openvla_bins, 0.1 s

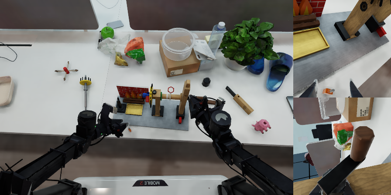R 180 8 774, -37 -67 64, 3 68 73, 22. L -100 110 827, 72 -17 67, 69 27 -67, 36. Camera 863, -4 -48 -88

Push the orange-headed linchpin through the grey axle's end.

128 128 128 128 128 128 2 126 133 130 135 122 139 109
